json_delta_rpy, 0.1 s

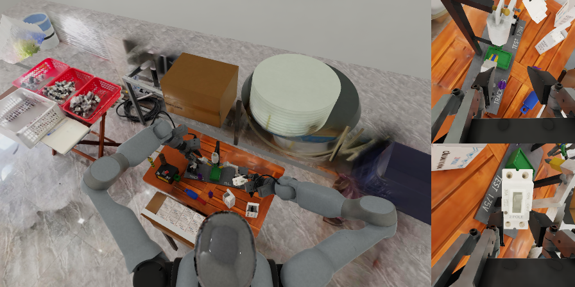R 510 -102 113, 48 55 -68, 71 21 67, 31. L 570 123 221, 0 -55 -84, -99 -13 8, 47. Camera -110 4 1338, 57 3 -82, 3 -100 -2

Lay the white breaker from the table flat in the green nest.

{"right": {"position": {"x": -2.5, "y": 2.5, "z": 0.1}, "rotation": {"roll": 0.1, "pitch": -0.3, "yaw": 0.2}, "grip": 0.00}, "left": {"position": {"x": -1.4, "y": 0.2, "z": 0.4}, "rotation": {"roll": -0.1, "pitch": 0.0, "yaw": 0.3}, "grip": 0.49}}
